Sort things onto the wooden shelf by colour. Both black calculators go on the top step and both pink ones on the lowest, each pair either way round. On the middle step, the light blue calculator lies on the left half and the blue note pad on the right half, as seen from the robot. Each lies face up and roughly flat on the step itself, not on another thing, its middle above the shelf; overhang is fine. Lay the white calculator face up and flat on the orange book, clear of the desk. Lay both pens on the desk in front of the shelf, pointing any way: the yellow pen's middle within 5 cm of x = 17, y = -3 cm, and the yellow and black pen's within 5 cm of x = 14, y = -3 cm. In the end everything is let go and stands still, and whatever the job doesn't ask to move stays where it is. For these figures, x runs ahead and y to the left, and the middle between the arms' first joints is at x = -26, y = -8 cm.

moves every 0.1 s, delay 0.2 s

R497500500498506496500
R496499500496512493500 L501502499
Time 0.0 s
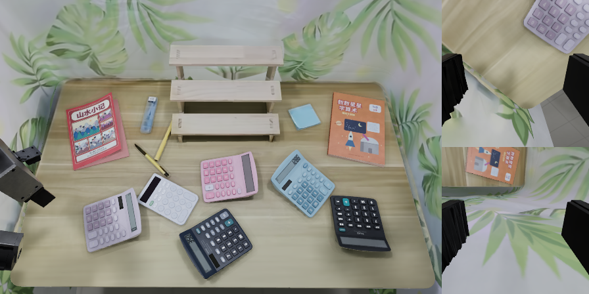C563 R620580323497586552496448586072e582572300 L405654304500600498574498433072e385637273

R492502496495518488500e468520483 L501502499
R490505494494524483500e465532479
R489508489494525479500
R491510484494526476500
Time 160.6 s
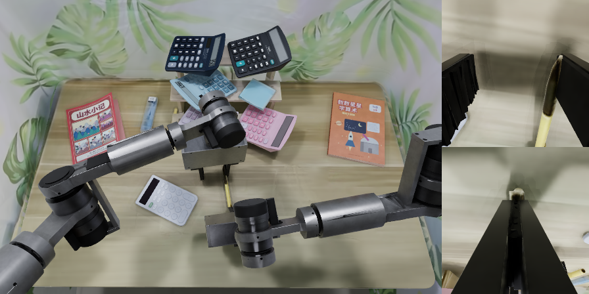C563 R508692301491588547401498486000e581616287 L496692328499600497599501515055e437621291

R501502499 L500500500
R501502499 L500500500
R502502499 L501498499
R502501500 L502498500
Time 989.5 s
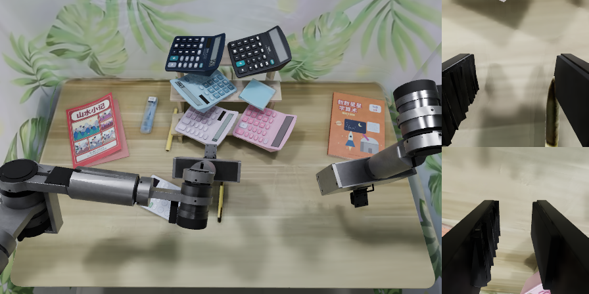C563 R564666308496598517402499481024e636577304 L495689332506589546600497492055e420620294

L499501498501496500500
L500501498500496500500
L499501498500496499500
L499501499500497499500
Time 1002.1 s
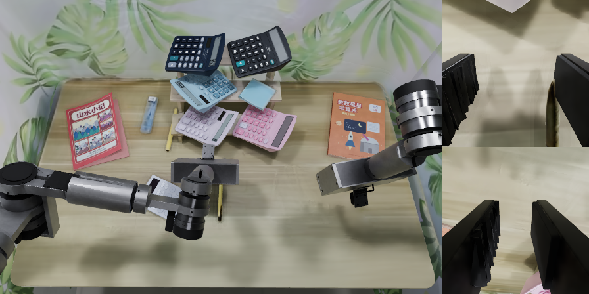C563 R564666308496598517402499481024e636577304 L495688333506585552600496494055e419621293

L499498502
hold
hold
hold
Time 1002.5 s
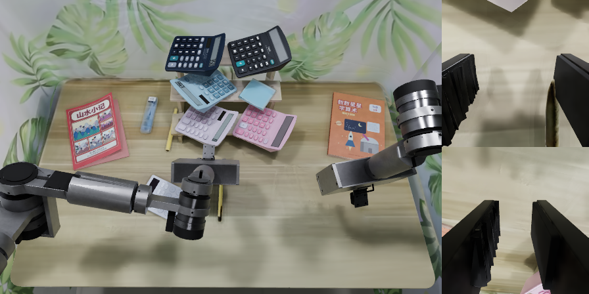C563 R564666308496598517402499481024e636577304 L495688333506585552600496495055e419621293

L500501500
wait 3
L500503501
L501504501
L500503500
hold
L500501500
L500502501
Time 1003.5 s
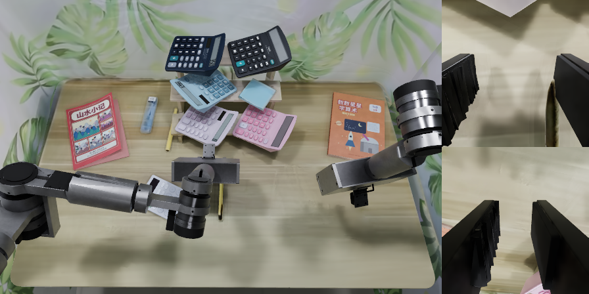C563 R564666308496598517402499481024e636577304 L495688334507585552600496495055e419621293

L500502501
L500502500
L500502500
L500502500
hold
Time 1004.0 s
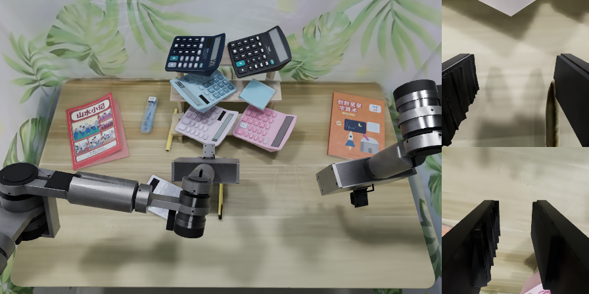C563 R564666308496598517402499481024e636577304 L495689334507585552600496495055e419621293

hold
L499502500500501500500
L500502500500502500500
L500501501500502500500
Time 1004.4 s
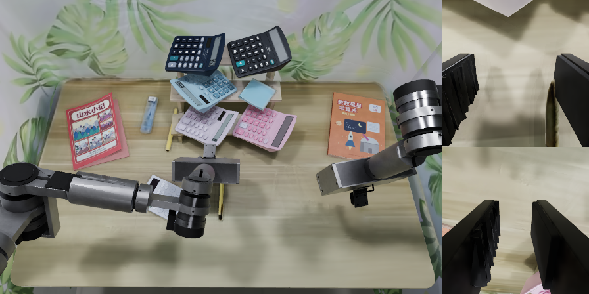C563 R564666308496598517402499481024e636577304 L495689334507585553600496493055e419621293

L499502500500502500500
L499502500500502500500
L499502501500503501500
L499502500500503501500
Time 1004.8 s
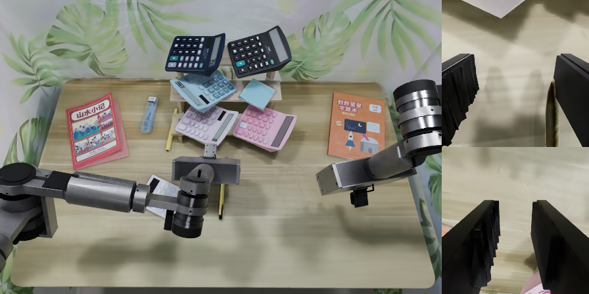C563 R564666308496598517402499481024e636577304 L496689334510585552599494491055e418621293

L499502500500503501500
L499502501500504501500
L499502500500504501500
L499502500500504501500
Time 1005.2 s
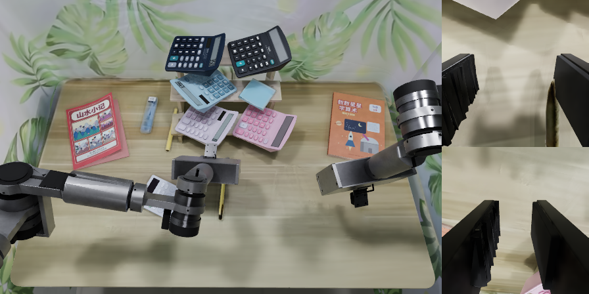C563 R564666308496598517402499481024e636577304 L497689334512584552599493488055e416621293

L499502501500504502500
L499502500500504502500
L499502500500504501500
L498503500500504501500
